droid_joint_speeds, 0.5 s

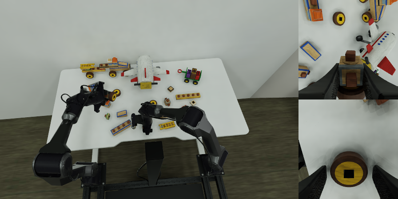R joints 52 123 -80 0 53 -35, 237 11 18, -1 -1 -100, 100 -4 -1, 69. L joints -6 76 -55 -28 37 -54, 346 210 224, 57 -36 -74, 68 -29 67, 31. Camera -145 19 1007, 50 -3 -87, -7 -100 -1

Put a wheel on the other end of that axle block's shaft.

[0.00, 0.00, 0.00, 0.00, 0.00, 0.00, 0.72, 0.00, 0.00, 0.00, 0.00, 0.00, 0.00, 1.00]
